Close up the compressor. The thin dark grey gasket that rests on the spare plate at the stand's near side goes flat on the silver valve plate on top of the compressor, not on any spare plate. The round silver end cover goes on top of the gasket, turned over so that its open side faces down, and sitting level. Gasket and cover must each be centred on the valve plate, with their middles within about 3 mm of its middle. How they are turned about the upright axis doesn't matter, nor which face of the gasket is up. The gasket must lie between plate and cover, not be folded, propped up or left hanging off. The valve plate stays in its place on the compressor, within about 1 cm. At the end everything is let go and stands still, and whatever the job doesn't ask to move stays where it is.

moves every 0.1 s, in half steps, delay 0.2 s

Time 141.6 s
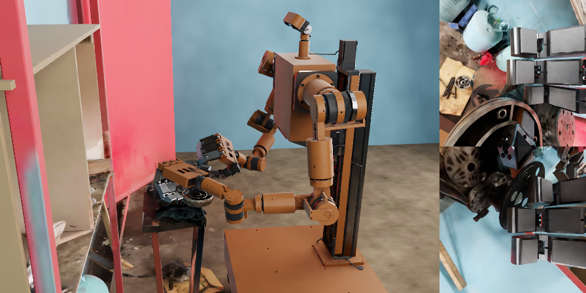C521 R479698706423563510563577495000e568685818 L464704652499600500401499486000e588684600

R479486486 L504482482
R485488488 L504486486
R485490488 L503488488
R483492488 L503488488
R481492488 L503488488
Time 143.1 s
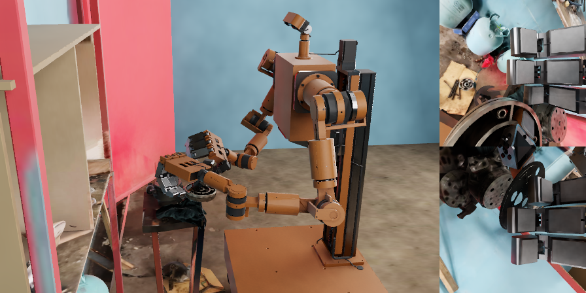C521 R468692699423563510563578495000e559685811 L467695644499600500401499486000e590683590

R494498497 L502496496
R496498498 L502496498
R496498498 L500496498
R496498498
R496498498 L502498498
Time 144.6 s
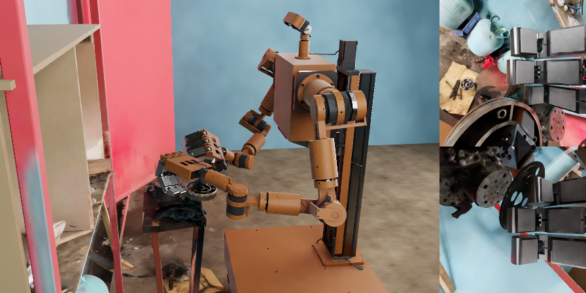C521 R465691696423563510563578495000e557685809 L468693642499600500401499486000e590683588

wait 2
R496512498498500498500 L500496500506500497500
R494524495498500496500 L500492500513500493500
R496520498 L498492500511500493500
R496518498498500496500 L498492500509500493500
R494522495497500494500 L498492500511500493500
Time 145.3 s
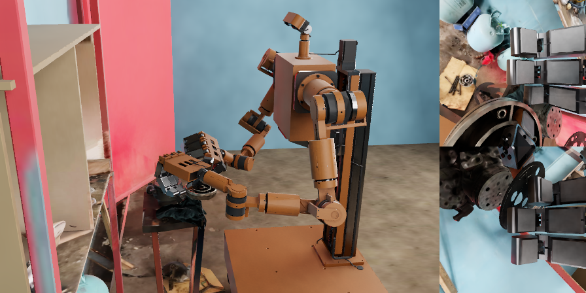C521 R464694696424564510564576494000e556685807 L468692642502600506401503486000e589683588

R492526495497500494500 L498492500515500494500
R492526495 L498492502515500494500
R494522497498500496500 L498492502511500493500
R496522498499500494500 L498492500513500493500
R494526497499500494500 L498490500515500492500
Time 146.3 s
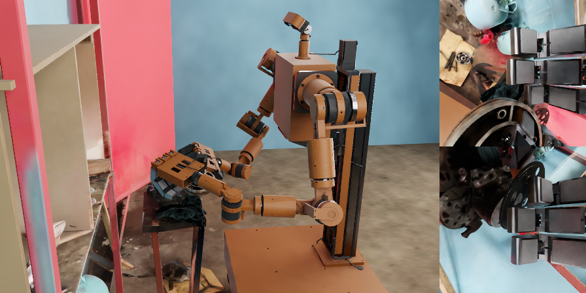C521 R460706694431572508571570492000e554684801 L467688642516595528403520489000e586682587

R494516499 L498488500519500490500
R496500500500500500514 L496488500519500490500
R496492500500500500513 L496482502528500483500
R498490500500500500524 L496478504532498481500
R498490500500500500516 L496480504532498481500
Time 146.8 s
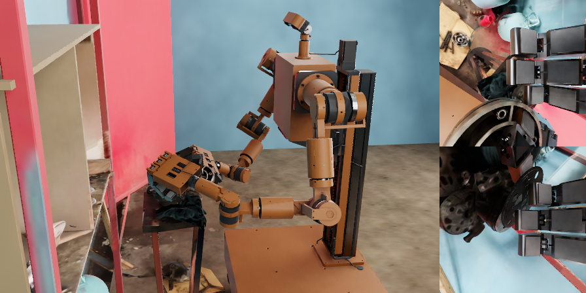C521 R460709694432573507572569491013e554684798 L467685642526585546406532494000e584682587

R498498500500500500520 L498480504532500481500
R498504500500500500514 L498478504532500483500
R504504502500500498513 L500480504532500483500
R508500505500500498507 L500480504534500482500
R517500508501500494505 L500484504528500485500
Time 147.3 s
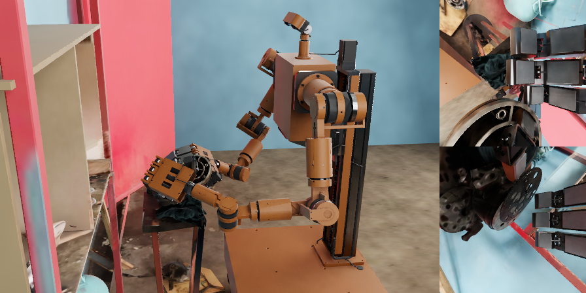C521 R459708694432573507572569491053e554684798 L465679642538562569412548505000e583682588

R523502511501498492500 L500488504519500488500
R523504511499498490500 L500488504517500490500
R521504510499500490500 L500490502515500492500
R515500514501500488500 L500490502515500492500
R510500517502498486500 L500490502515500492500
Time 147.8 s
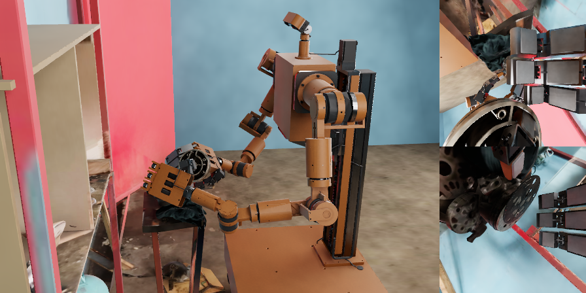C521 R464708695436577506576564492060e557685803 L465675643544541580419556517000e583682590

R506498519500498486500 L500492504515500492500
R506500517500498486500 L500492504515500492500
R505500513501498490500 L502494502511500493500
R501500510501500492500 L502494502509500495500
R499498510499500490500 L500494502509500495500
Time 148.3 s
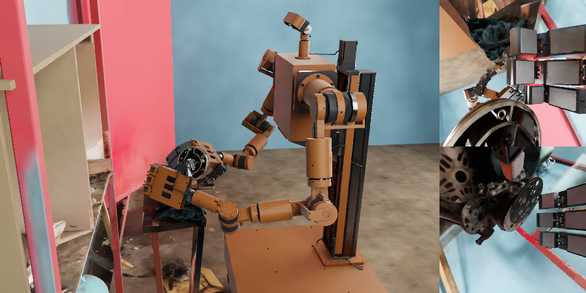C521 R466707699445584505583555494060e561685809 L465673644547527584423559524000e583683591

R499498510499498490500 L500494502509500495500
R499498512501498492500 L500494502508500497500
R499498510501500492500 L500496500506500497500
R501498510501500492500 L500496500506500497500
R501500508501500494500 L500496502506500497500e503502510
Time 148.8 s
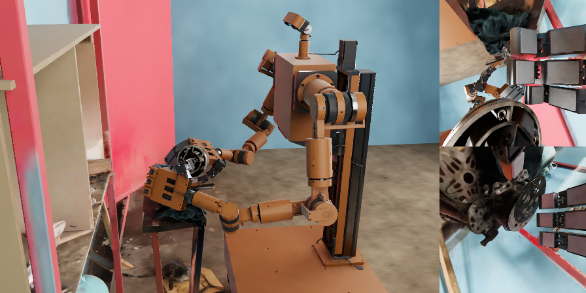C521 R466707701452588504588548494060e561685813 L465672645548519586425560528000e584683592

R499500508501500494500 L500496502506500497500
R499498506499498494500 L502498502504500496500
R499498506500498496500 L500498500
R500500504500500496500 L500498500502500498500
R500500504 L500498500504500498500
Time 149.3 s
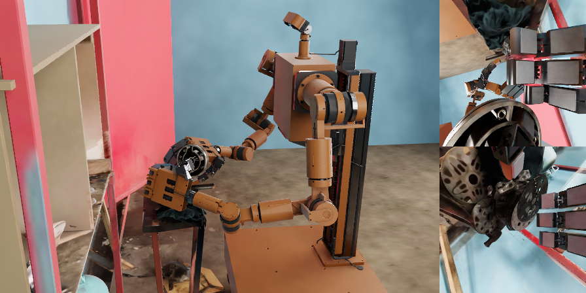C521 R466707703458591504591542495060e561685815 L465671645548513587427561531000e584683593

R500500504500500496500 L500496502504500498500
R500498504 L502496502504500496500
R499498506500500496500 L500496500504500496500
R501500506501500494500 L500498500504500498500
R499500506501498494500 L500498500504500498500
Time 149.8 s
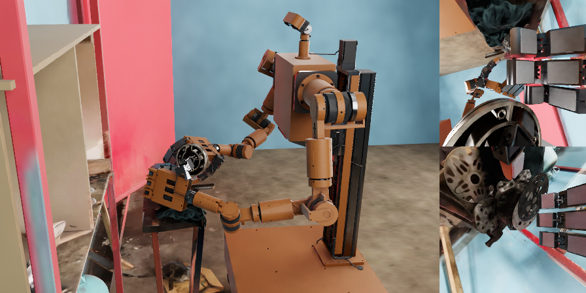C521 R466706704460592504592540495060e561685816 L465670645548510587428561533000e585683593

R499500506 L500498500506500497500
R499500506500500496500 L500498500506500497500
R500498504
hold
hold
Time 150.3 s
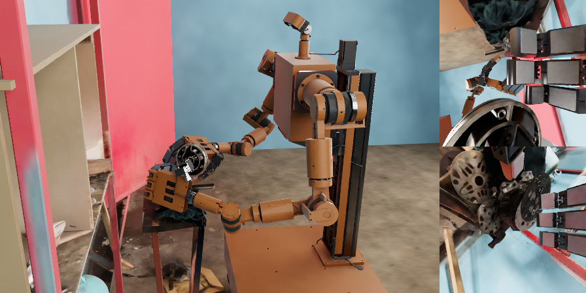C521 R466706705465593504593535496060e561684817 L465670645548506587429561535000e585683593

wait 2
R496504496 L500494502507500495500
R491506491 L502490504513500491500
R489510489498500498500 L503488508521498488500
R491512491 L503484508528498485500
R496508496 L501490506519500490500
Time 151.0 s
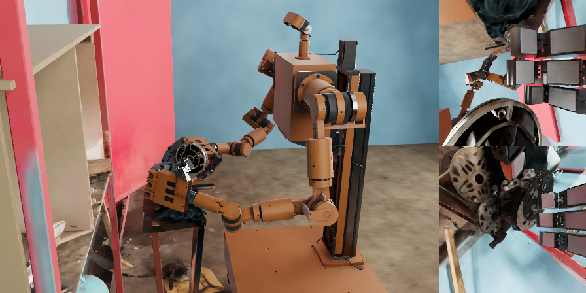C521 R465707705466594504594535496060e560684817 L465668645548497588432561539000e586683594

R494504501 L501490506517500492500
R489504507 L503486508521500488500
R489504509 L503488506519500488500e513500491
R491502507 L502492504515500492500e509498487
R491502507 L502492502513500491500
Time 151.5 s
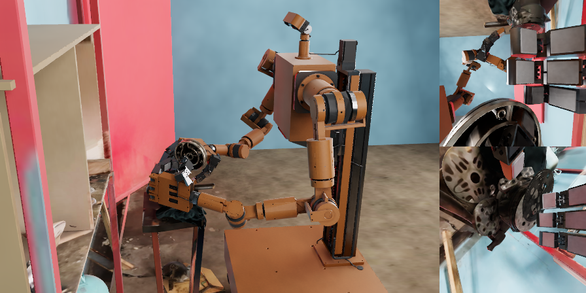C521 R463708704466594503594534495060e558684816 L466664647546474585438559551000e589684597

R489500507 L502490504513500493500
R491500507 L502494504511500493500
R491500507 L502494504511500493500
R493502505 L502496502506500497500
R495502506 L502496502506500497500
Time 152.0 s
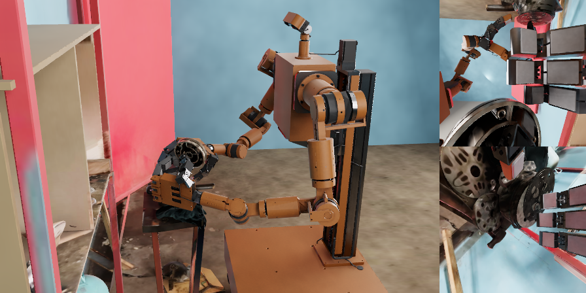C521 R461708706466594503594534496060e556684817 L466662648544461581442557558000e591684596

R496500504 L502496502508500497500
R494500503 L502494502508500497500
R494500503 L502496502507500495500e505500494
R496500504 L502496502504500496500
R498500504 L500496502504500496500
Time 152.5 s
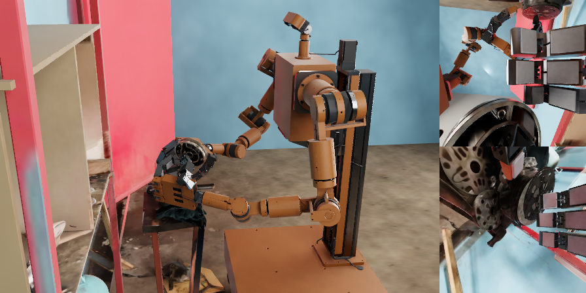C521 R459708707466594503594534496060e555683818 L467661649542454578445555562000e592684597

R496502504 L500496502506498497500
R496502504e489496509 L502498502506498497500
R496500504 L502496504506500497500
R498500504
R496500504 L502498502504500498500
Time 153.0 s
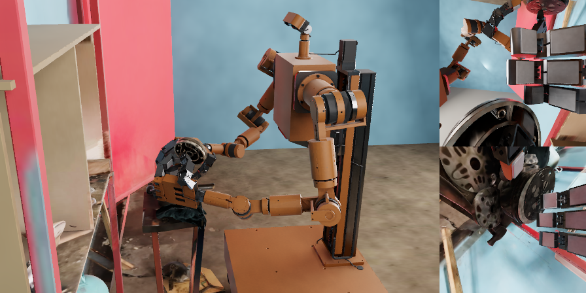C521 R458708708466594503594534496060e553683819 L467660649540449576446553565000e593684597

R496500502 L502496502506500497500
R496500502 L502496502506500497500e503500494
R498502504 L500496502506500497500
R498502504 L500496500506500497500
hold
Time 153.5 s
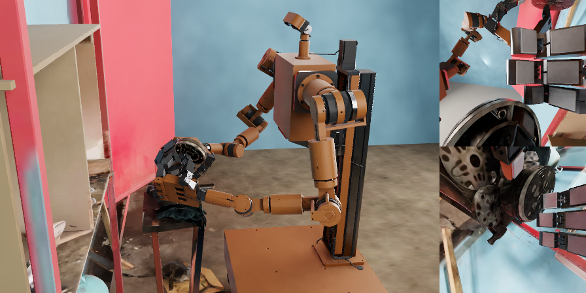C521 R457708708466594503594534496060e552682819 L467659650539443573447551568000e594684598

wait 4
R500500502
R500498504
R500500504
R500500504
R500500504
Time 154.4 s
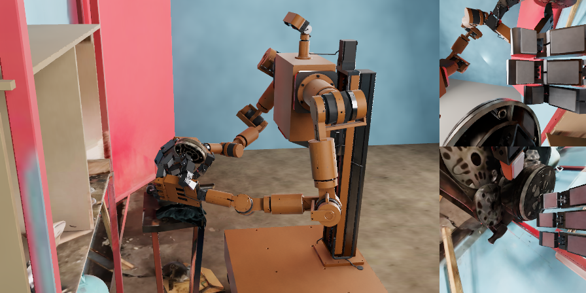C521 R457708709466594503594534496060e552682820 L467659650538442572448551569000e594684597

R500498504502500500500
R502498504
R501500506
hold
hold
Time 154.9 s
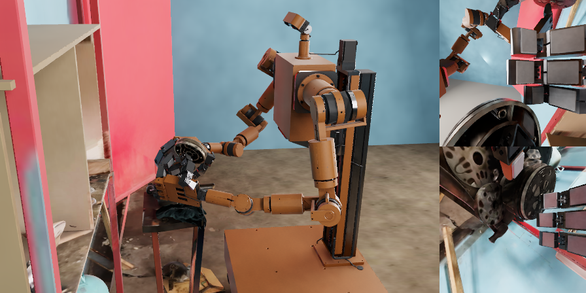C521 R457708710466594504594534496060e552682821 L467659650538442572448551569000e594684597

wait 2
R500490500 L501498506502500498500
R502482500 L501496512504500496500
R508460499496498500500 L503492528511500493500
R512444497494498499500 L503490543515500492500
R523420494483498494514 L504488553517500490500
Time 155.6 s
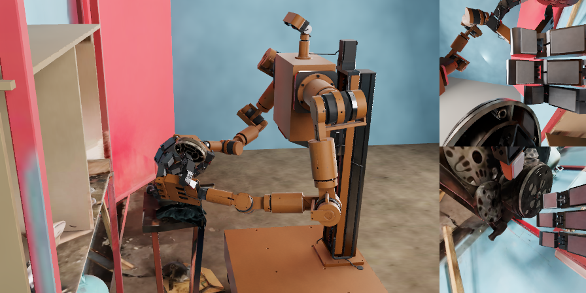C521 R457705711466594503594534496060e553682822 L467658652537439570449550570000e595684599

R535406490473496491514 L504486557519500490500
R540394488467494490515 L504486555517500492500
R542392488465494488511e517500510 L503488549513500493500
R540388488465494488515 L503488547513500493500
R542390485465494488511 L503488547513500491500
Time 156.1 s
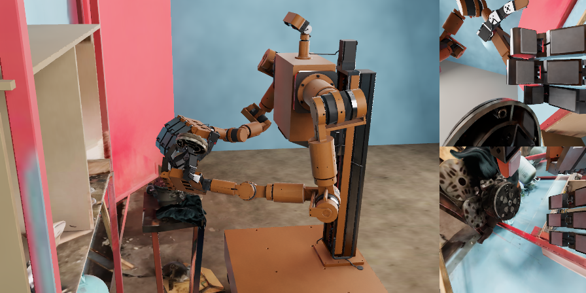C521 R465682709472594482596527493085e558682824 L468655665532427560453543577000e598683613

R539400474467494490515 L503488549513500491500
R540412462469494491511 L502490551515500492500
R537418454471496491508 L501490544511500495500
R536422452471496491500 L500492538506500497500
R534428443471494491500e513506437 L499492530
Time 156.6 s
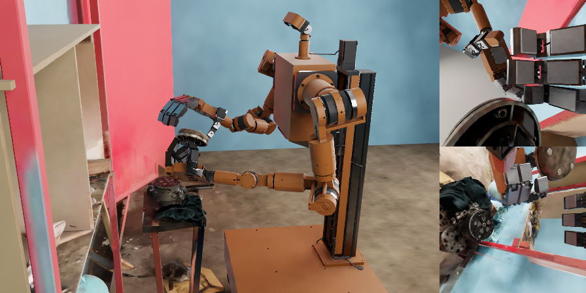C521 R475656702482587454598516492112e563684817 L469652678526418551455536582000e600681627

R533436437473494491500e509504435 L499494524504500498500
R529450437479496492500 L500496520
R523464438485498494500 L500496516502500498500
R515478457488498497500 L501496512
R509486473492498499500 L499498508
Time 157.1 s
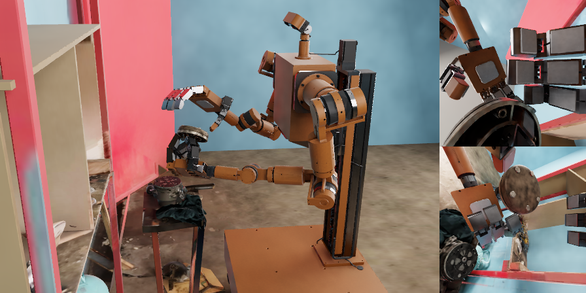C521 R483640688490575435600507493114e568686801 L469651684525416548456534583000e600678635

R503494488
R502496498
hold
hold
hold
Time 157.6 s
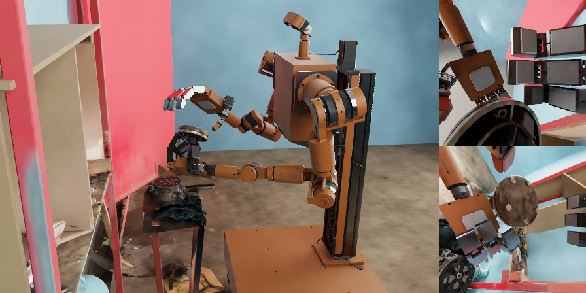C521 R485638683492572431600505494114e568685796 L469650686524415547456534583000e601677637

hold
R497504494504502500500
R495510487506504501500
R496512483506504501500
R494516483506504503500
R494514483506504503500
R495512487506502501500
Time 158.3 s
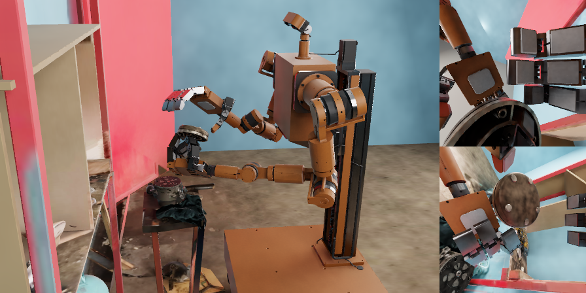C521 R484640680490575434599506492114e569685793 L469650686524415547456534583000e601677637

R497508490504502500500
R497510490
R497510490504502500500
R497510490
R497508492502502500500
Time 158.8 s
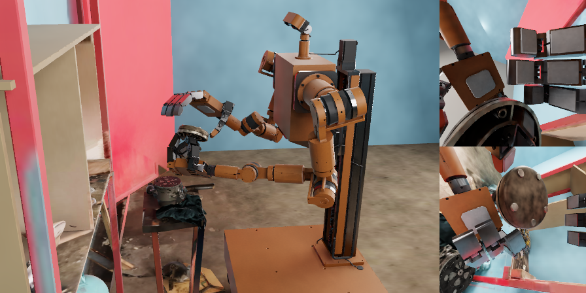C521 R483643677488578438599507490114e569685791 L469650686524415547456534583000e601677637

R497508494
R499506494
R498508496e487500507
R498506496e485500508
R498506496
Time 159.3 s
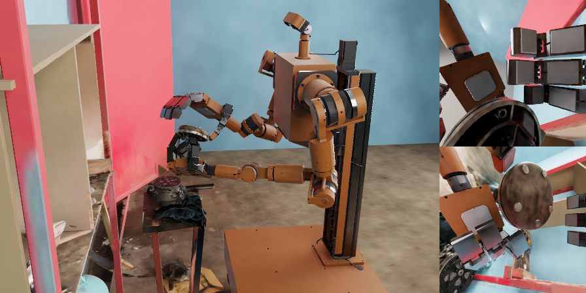C521 R482645675487578439599508488114e569685789 L469650686524415547456534583000e601677637

R498506498
R498504498
R498502498500500502490
R498502496500500500490
R496506498
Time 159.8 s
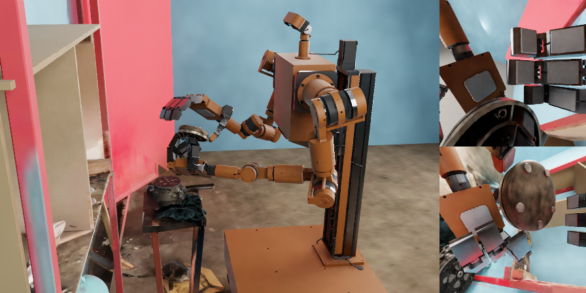C521 R482646674486578439599508488108e566685790 L469650686524415547456534583000e601677637

R496502498
R498502498
R498504498
hold
R496500498500500502483
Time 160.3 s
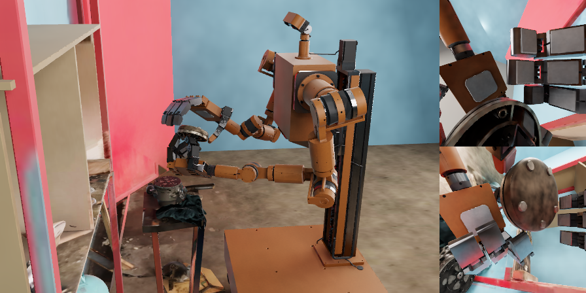C521 R481647673487578439599508489104e565685790 L469650686524415547456534583000e601677637

R496496498500500502483
R496496498500500500491
R496496498500500500489
R498498500500500500493
R498498502500500500493
